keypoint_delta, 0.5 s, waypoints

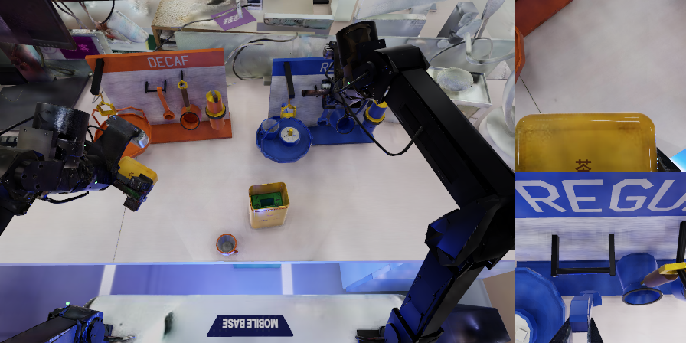R 182 517 474, -4 84 53, 100 0 6, 9. L -229 518 272, 23 87 43, 86 3 -51, 83. Camera 716, 2 88 48, 100 -2 0

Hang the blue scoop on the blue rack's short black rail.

R501499505507497504489497504 L500500500487500507513501492
